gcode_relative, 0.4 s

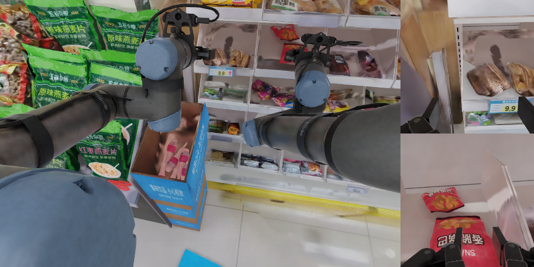R 771 -242 67, 92 -16 -35, -17 -99 0, 35. L 670 122 138, 82 -8 -57, -9 -100 0, 87. Camera 79 -2 609, 52 12 -84, 12 -99 -6

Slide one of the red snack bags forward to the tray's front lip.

T1 G91 G1 X4.4 Y3.9 Z-3.7 A0.0 B0.0 C0.2 S35.0
T2 G91 G1 X-2.2 Y4.5 Z1.5 A0.0 B0.0 C0.0 S87.2
